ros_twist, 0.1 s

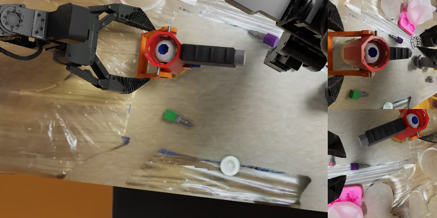R 321 -175 75, 16 30 -94, 88 -48 0, 35. L 308 34 29, -8 -69 -72, -99 10 1, 78. Camera 146 -210 901, 8 25 -96, 2 -97 -25

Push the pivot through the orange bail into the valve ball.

right_twist: {linear: {x: 0.005, y: 0.009, z: -0.030}, angular: {x: 0.00, y: 0.00, z: 0.00}}
right_gripper: {position: 0.035}
left_twist: {linear: {x: 0.000, y: 0.000, z: 0.000}, angular: {x: 0.00, y: 0.00, z: 0.00}}
left_gripper: {position: 0.037}
